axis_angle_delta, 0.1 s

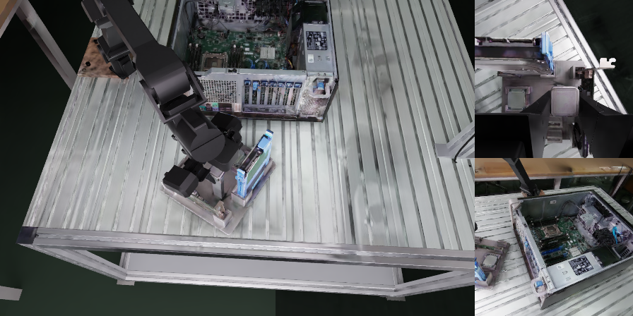R 489 -101 138, 36 5 -93, 15 -99 0, 25. Camera 710 -277 749, -31 34 -89, 74 67 0

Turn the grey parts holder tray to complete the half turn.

position: 0.1 0.0 0.2; rotation: 0.75 -0.46 -0.47 0.6; gripper: 0.0
